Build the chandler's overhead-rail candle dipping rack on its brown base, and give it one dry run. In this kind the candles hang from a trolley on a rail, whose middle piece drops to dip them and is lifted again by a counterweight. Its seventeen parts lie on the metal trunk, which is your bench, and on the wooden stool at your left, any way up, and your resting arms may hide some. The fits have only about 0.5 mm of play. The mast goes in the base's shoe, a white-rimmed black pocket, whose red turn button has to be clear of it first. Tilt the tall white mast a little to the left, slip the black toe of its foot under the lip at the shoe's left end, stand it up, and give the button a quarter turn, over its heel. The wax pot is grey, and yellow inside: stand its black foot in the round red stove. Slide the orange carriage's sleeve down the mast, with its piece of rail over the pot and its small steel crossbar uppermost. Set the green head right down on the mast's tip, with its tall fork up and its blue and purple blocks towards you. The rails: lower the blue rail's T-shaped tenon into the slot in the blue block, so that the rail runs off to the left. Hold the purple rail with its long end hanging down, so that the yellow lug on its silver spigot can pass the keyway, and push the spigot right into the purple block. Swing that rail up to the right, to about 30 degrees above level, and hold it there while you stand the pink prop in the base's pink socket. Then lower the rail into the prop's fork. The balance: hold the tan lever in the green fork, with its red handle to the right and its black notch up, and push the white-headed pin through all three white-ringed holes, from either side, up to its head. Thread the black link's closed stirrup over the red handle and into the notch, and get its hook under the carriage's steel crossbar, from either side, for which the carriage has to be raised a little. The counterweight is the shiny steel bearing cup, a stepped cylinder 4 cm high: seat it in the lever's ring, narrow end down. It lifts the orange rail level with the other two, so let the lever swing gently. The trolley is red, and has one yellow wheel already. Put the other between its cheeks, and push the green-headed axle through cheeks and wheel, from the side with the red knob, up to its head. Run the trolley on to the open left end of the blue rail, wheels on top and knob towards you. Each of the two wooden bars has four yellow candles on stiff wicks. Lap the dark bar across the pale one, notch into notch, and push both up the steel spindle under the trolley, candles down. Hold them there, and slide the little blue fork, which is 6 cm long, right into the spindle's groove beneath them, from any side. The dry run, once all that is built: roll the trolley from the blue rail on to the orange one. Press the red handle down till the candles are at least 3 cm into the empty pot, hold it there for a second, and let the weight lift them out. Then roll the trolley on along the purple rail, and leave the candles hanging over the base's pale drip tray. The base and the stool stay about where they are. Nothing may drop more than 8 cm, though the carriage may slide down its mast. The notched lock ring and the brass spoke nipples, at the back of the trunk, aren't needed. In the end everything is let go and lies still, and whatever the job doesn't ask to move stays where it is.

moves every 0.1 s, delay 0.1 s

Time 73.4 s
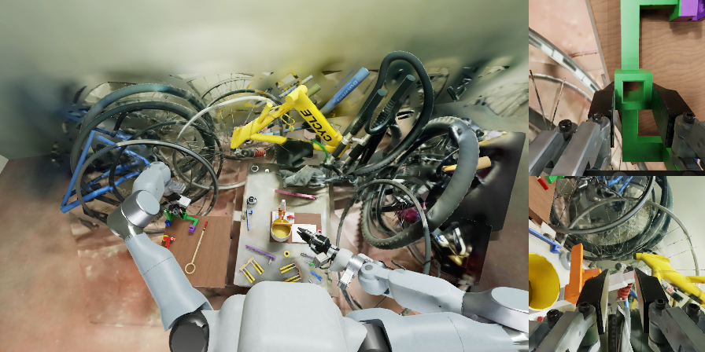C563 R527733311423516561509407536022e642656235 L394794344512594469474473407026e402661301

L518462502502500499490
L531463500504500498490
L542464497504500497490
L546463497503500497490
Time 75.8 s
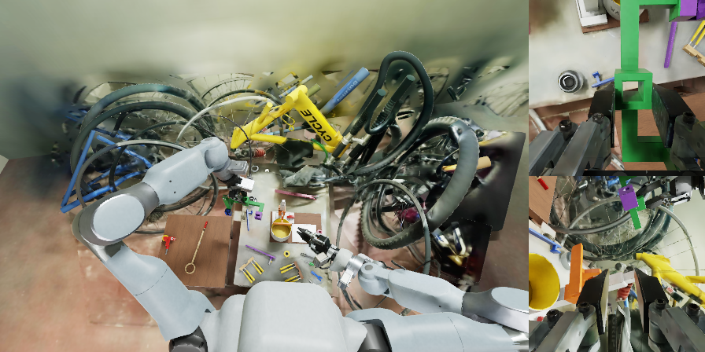C563 R527733311423516561509407536022e642656235 L479732340528594482477489403026e413620285

L522490502502500499490
L530490501502498500490
L537487499
L523491499e507499504
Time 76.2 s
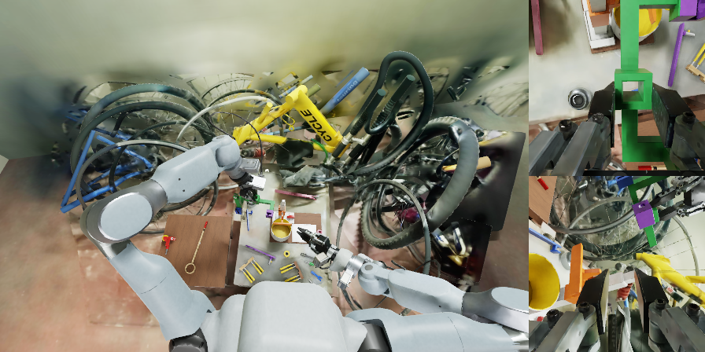C563 R527733311423516561509407536022e642656235 L489728340529594484478490403026e418618286

L523496502503498500490e508500504
L531500502503495501490
L535500498503496503490
L524500499502498502490
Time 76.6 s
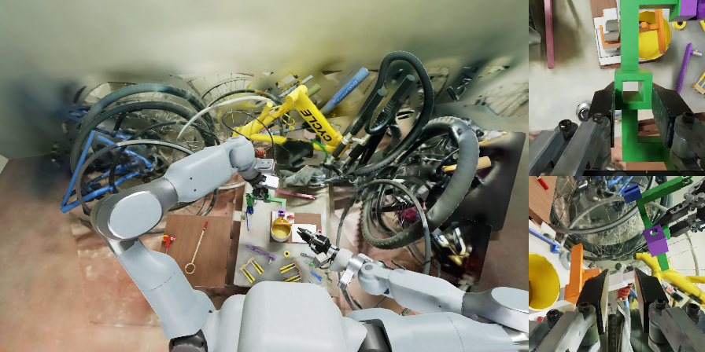C563 R527733311423516561509407536022e642656235 L501727340528595489483494402026e424616288

L518501500502498502490
L518503502502496502490
L519502501502497502490
L514502501502497502490
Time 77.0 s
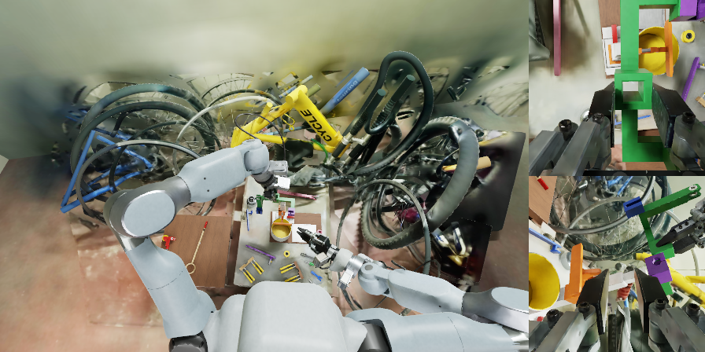C563 R527733311423516561509407536022e642656235 L508728341525596493488496401026e430615289

L512501501502498502490
L510501501501499501490
L509501501501498501490
L508501502e514495498
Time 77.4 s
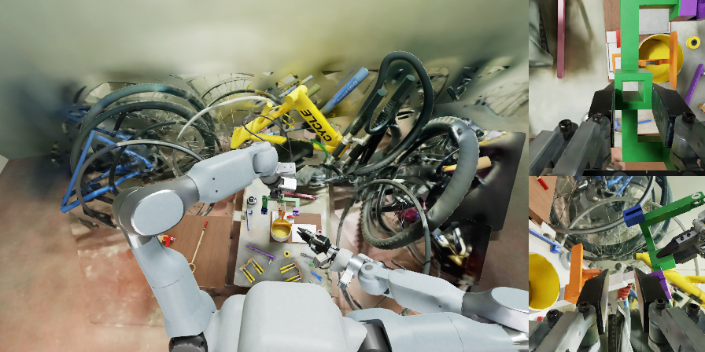C563 R527733311423516561509407536022e642656235 L512728341523597496492498400026e435614290

L509500500501499501490e515494497
L506499503
L504499503
L503499502
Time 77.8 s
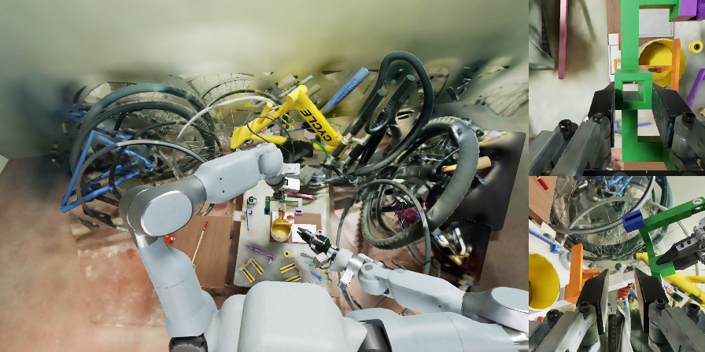C563 R527733311423516561509407536022e642656235 L515729341522598498493499400026e439613290

L502499501
hold
hold
hold
hold
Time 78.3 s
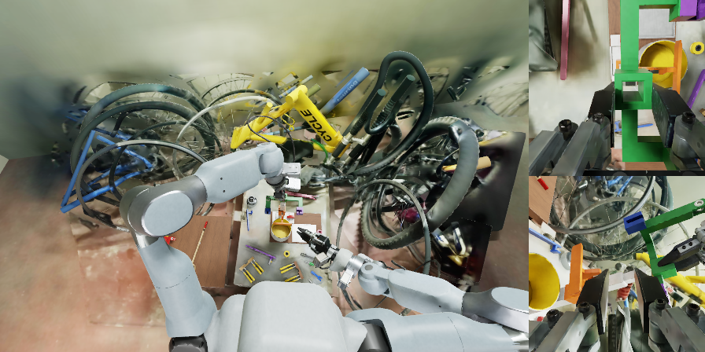C563 R527733311423516561509407536022e642656235 L516729342522598498493499400026e439613290

hold
L500501499500499500490
L499502499
L499503498501499501490
L500504498
L500505498
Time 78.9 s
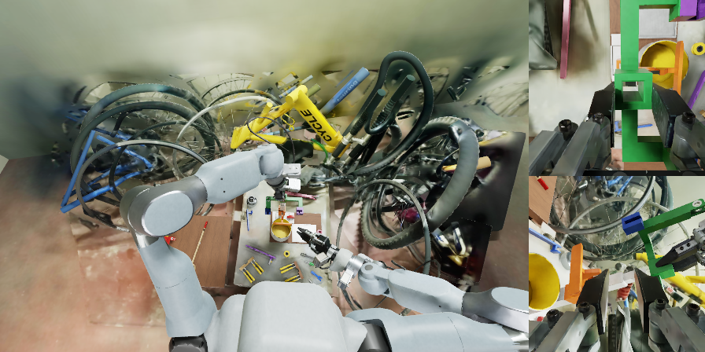C563 R527733311423516561509407536022e642656235 L515730341521598499495500400026e439613290

L500506499
L500508498e505499500
L499506498e506498499
L498505500
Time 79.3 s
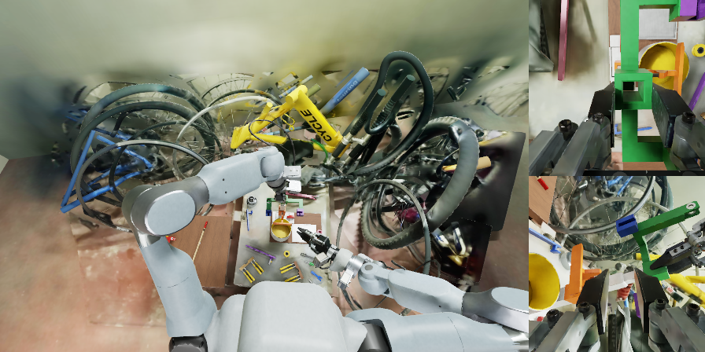C563 R527733311423516561509407536022e642656235 L516732341522598499495500400026e440613290

L499505501
L499507500
L499509499
L499509499
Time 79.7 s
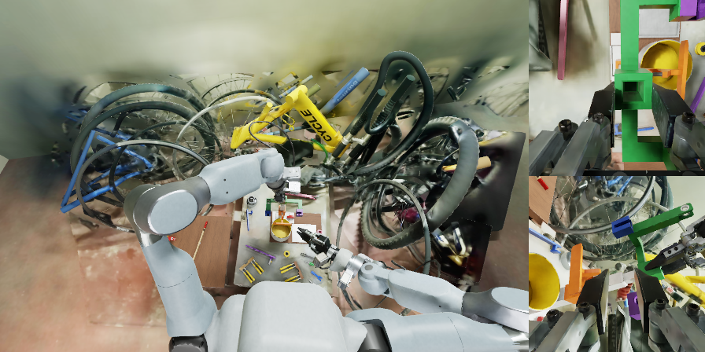C563 R527733311423516561509407536022e642656235 L516734341521598499495500400026e441613291

L499508499
L499508499
L500508499
L500508499
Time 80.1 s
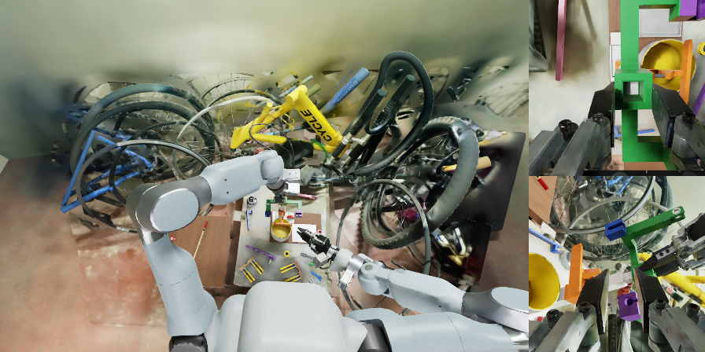C563 R527733311423516561509407536022e642656235 L516737341521598499495500400026e441615292

L499508499
L499508499
L499508499
L499505499
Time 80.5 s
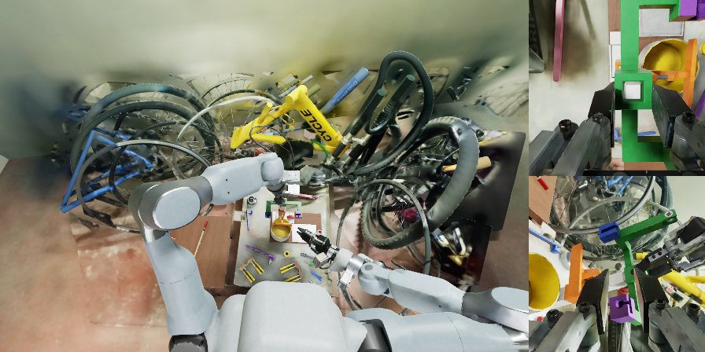C563 R527733311423516561509407536022e642656235 L516740341521598499495500400026e441616293

L499503499
hold
hold
L499500500500500500514
L499500500500500500514
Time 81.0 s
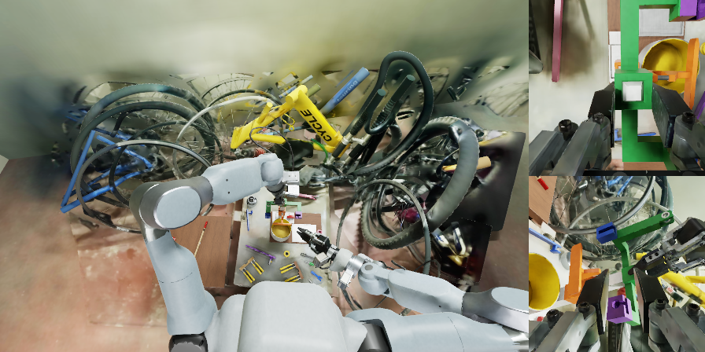C563 R527733311423516561509407536022e642656235 L515741341521598499495500400026e441616294

L500500500500500500512
hold
hold
hold
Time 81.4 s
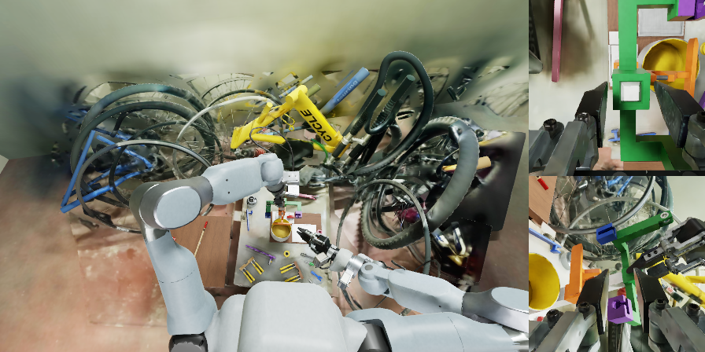C563 R527733311423516561509407536022e642656235 L515741341521598499495500400038e441616293

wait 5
L497487501
L494474501
L494468503501501500500
L495471502501502500500
L497480496501508502500
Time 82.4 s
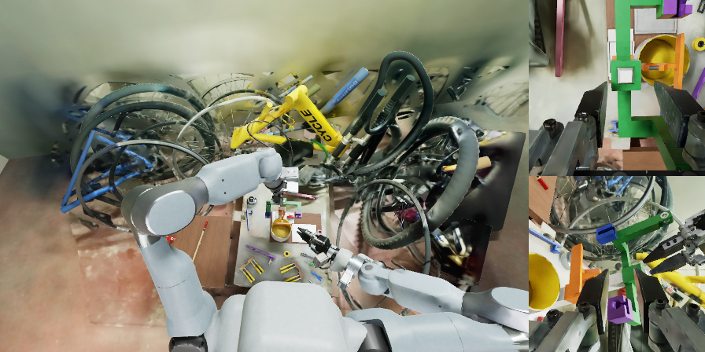C563 R527733311423516561509407536022e642656235 L513732340521598498494499400038e440612289

L499485492501513504500
L500492488500516505500
L500496487499518505500e503503504
L499499486499518505500e499506507
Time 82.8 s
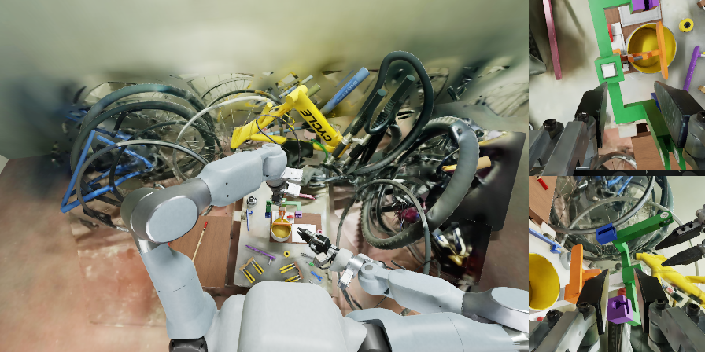C563 R527733311423516561509407536022e642656235 L512727336514599495474499404038e442610287

L501501484499518504500
L497504483500518505500
L495507482500518506500e498507508
L493510482500518507500e494511512
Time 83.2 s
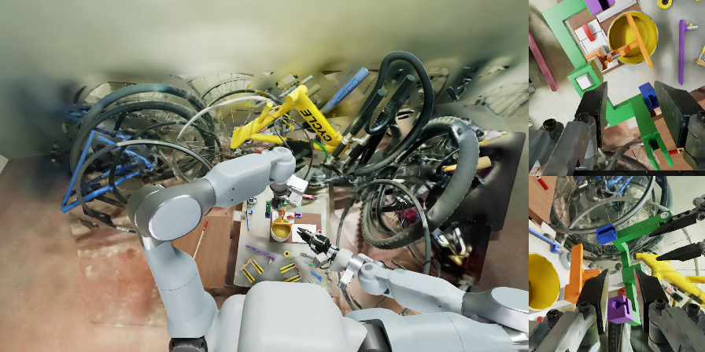C563 R527733311423516561509407536022e642656235 L511729330504600492449495414038e444611288

L494514479499517505500
L491519478499518506500
L488523480499518507500
L486527480499518507495e498517516
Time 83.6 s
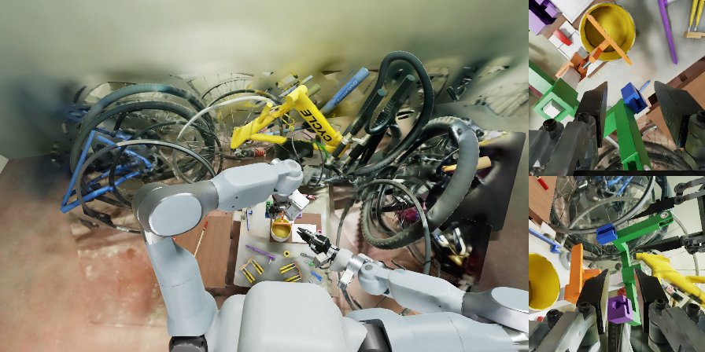C563 R527733311423516561509407536022e642656235 L507735323493599493429490430038e444614292

L485529482499518507495e494521520
L487531480498518505494
L486531483499518505500
L490520489499510503500e496516513
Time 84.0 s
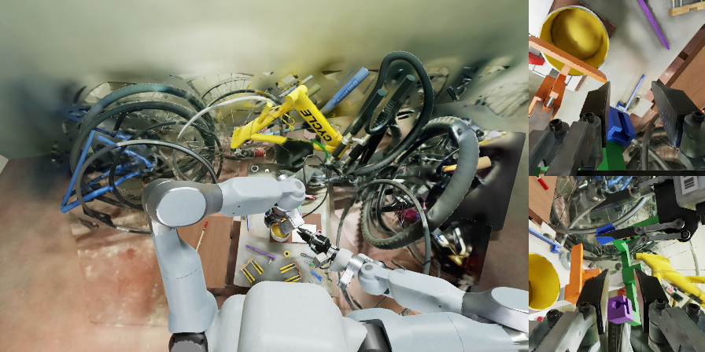C563 R527733311423516561509407536022e642656235 L501748317481598497413482454033e445620298

L490520491499511504500e493521516
L489526491499516504500
L486530488499518504500
L484530493500518504500e499522515
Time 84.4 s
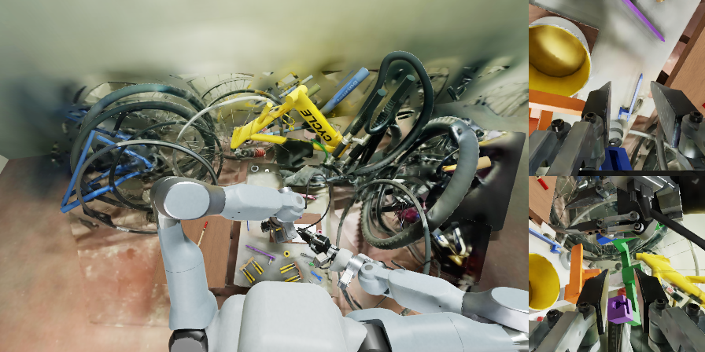C563 R527733311423516561509407536022e642656235 L497756315476597501407478469032e445626302

L484528496501518504494e494526516
L487527494500518503494
L488524499501518503494
L487524503503518503500e494521511
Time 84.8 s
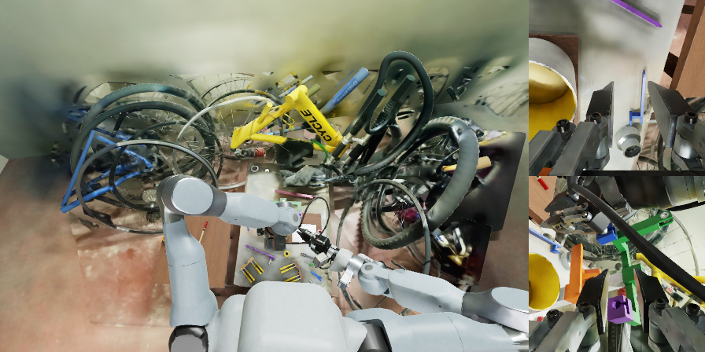C563 R527733311423516561509407536022e642656235 L491767315473596511404473495027e445633307

L486523506505517502495e488525512
L487524505505514501500
L485521510509509501495
L484518511511504501500e496522509
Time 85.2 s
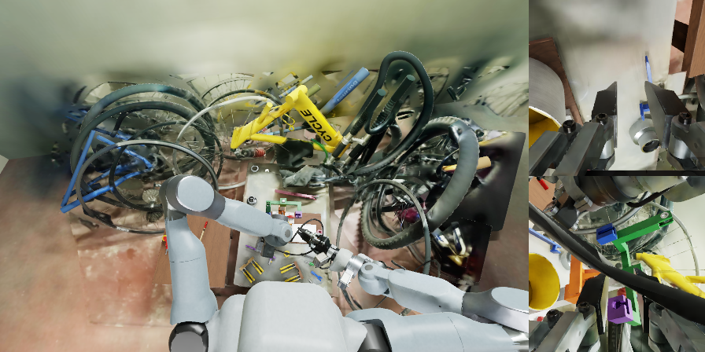C563 R527733311423516561509407536022e642656235 L486776320475593527406470514022e443640310

L488512505508502501500e490525509
L491512501507497500500
L493510505508495500500
L492509504507495501500e502520507
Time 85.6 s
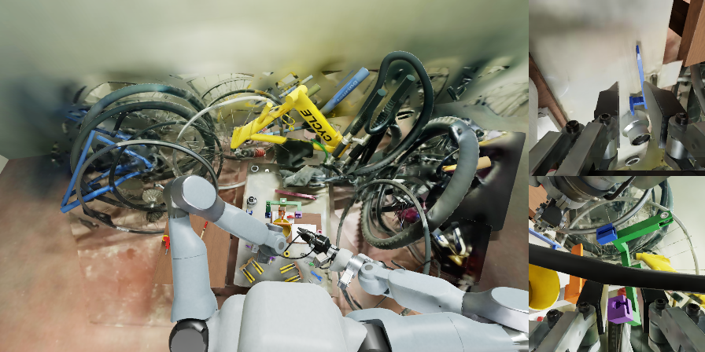C563 R527733311423516561509407536022e642656235 L482780324474588540406468509020e443648313

L494506504506496501500e497520506
L496506501504496500500
L496505503505495499500
L495505504506495500500
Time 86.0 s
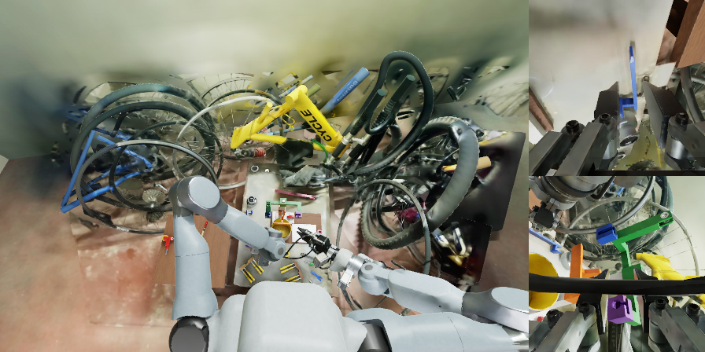C563 R527733311423516561509407536022e642656235 L480783325471584545406467500020e444654315

L495505503505495501500
L496505503505495500500e500517504
L497504503504497500500e495516503
L498503499
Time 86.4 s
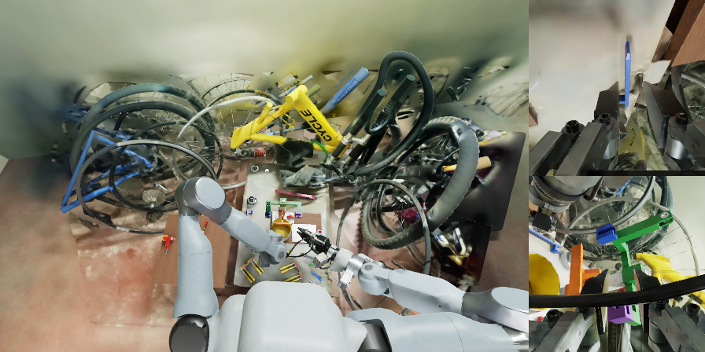C563 R527733311423516561509407536022e642656235 L478784327467580550406467492020e447658317

hold
hold
hold
L498504504500499499500
L497509507
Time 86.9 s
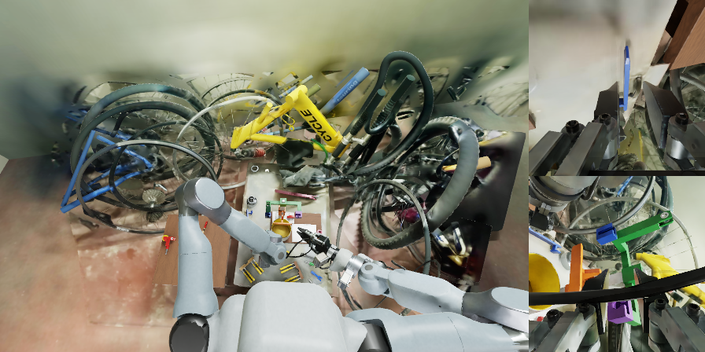C563 R527733311423516561509407536022e642656235 L477785327467580550406467491020e446660317

L495512508
L495512507499499499500e489512501
L496509505e488512501
L497508503
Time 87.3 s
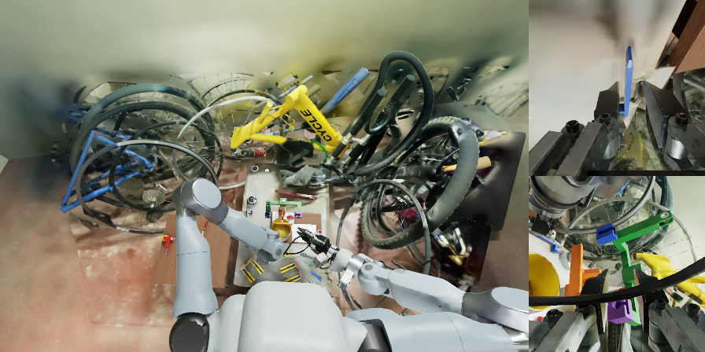C563 R527733311423516561509407536022e642656235 L476789330467581549406468490020e443663317

L498507503
L497507504
L497507503
L497507503
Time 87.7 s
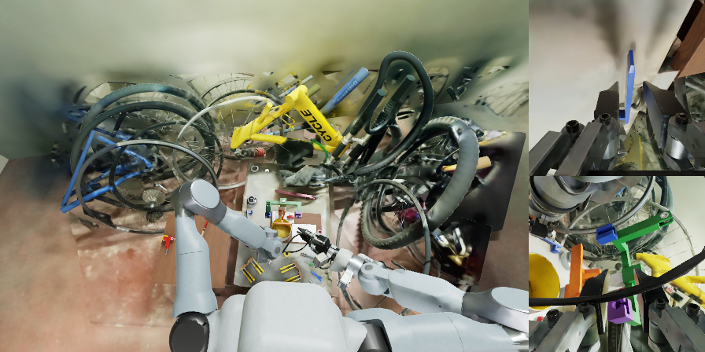C563 R527733311423516561509407536022e642656235 L475791332468581549406468490020e441665317

L498506503e493510500
L498503502e493508500
L499502499
L501501499500500500481
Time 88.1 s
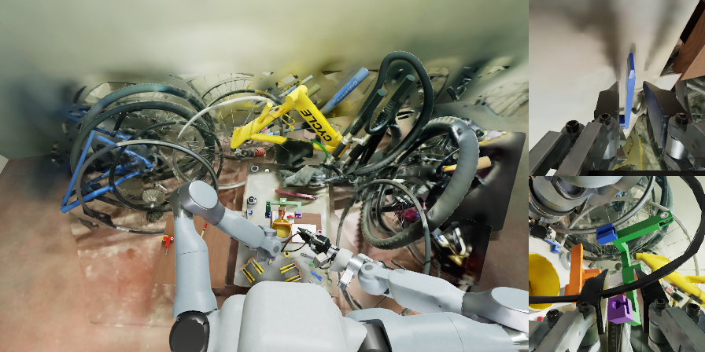C563 R527733311423516561509407536022e642656235 L474793333467581549406468490020e439667318

L500501499500500500481
L501500500500500500490
hold
hold
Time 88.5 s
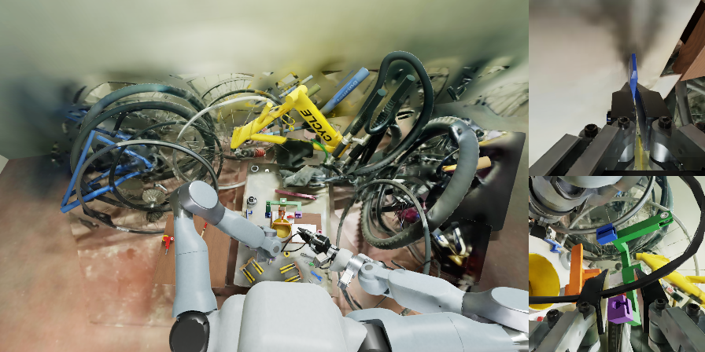C563 R527733311423516561509407536022e642658235 L474793333467581549406468490004e438667317

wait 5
R492505499495494503500 L499486499499499499497
R484509499491488506500 L499471499498498498497
R483509504491490510500 L499467499497494494497
R481509505491493512500 L499472496494491491497
R476513500489496514505 L498476495492489489497e463476484
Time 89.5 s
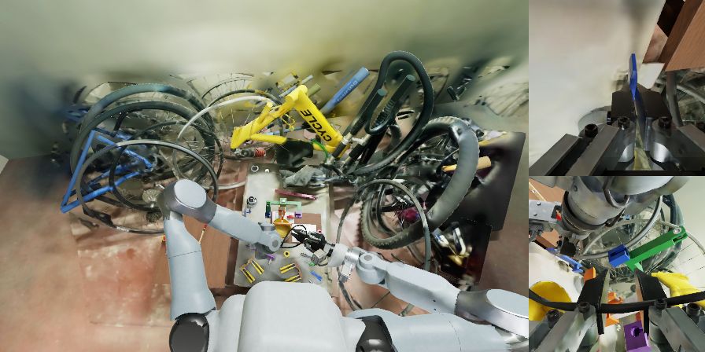C563 R520735310413514548513413548022e643667237 L473784331468585542405472485004e431661315

R472517497489498514505 L498476495492488488497e464476482
R474518495490500514505 L497476497493488489497
R475517495491501513500 L497478497492488489497
R477515496491501510500 L498480497492488488497
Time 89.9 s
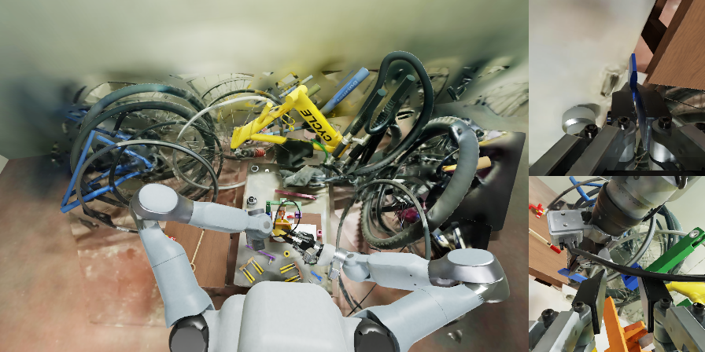C563 R509741310411500546531427560028e635673265 L472775326478595523406485470004e413654306

R478513497491501508500 L497480498493487488497
R480510498492501507500 L497481497492487488497e469492476
R482510497492500506500 L498482498492487488497e472492477
R484509498492501504500 L495483501493487489497
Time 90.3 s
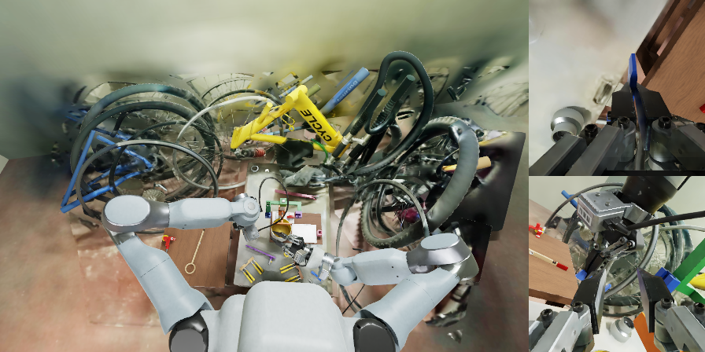C563 R501745309412497547538437567028e629681276 L471768323490599508410495456004e400653298

R485508499493501503500e480507525 L496485499492487489497
R486506498493501503500e479503526 L497486499492487489497
R486507496492500502500 L497487500493486489497
R488506497493501501500 L497489500493486489497
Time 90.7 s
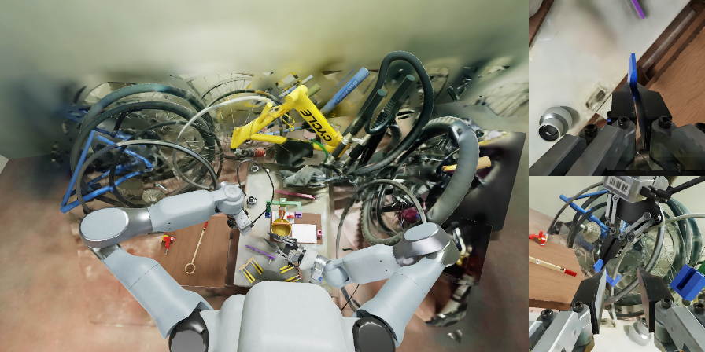C563 R495748309413498549542447573028e622684284 L470763321506600495420502440004e390655289

R488504497494501501500 L497490499492487489497
R490503498494501501500e483497517 L497492499492487489497e483506480
R491503498494500501500e481494519 L497494498491486489497e484506480
R491503497494500500500 L496494499492486489497
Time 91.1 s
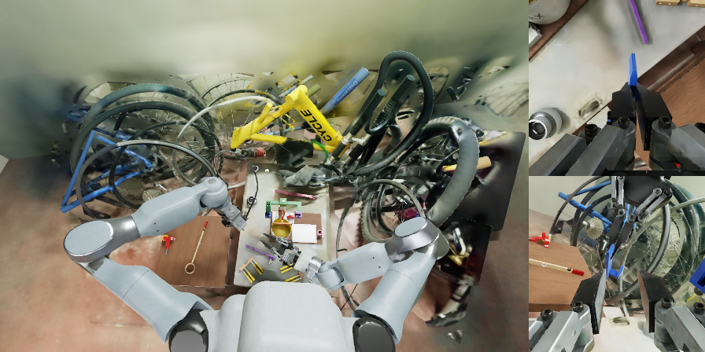C563 R490750308414502551544455578028e617685290 L470758319526595484435505424004e381659279

R492503499494501500500 L496495500492486489497
R491502498495501501500 L497496499492487488497
R491502498495501501500e484497513 L498497500492487489497
R495502498496500500500e484494513 L498497500492486489497
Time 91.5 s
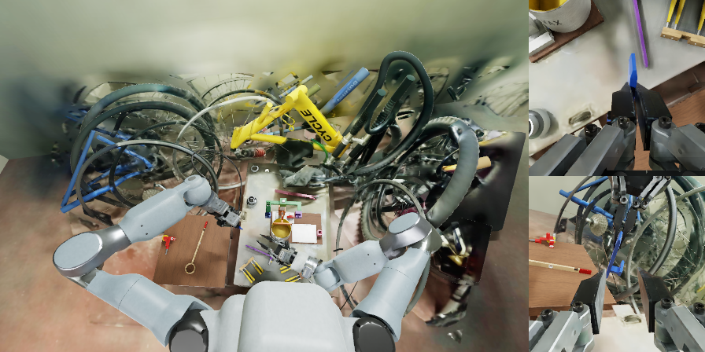C563 R488752308415506552546461580028e613684293 L469756318543588480449505414004e376663272

R498500498 L498497500492486489497
L497498500492486489497
L498499500492487488497
Re491497507 L497499499492487488497
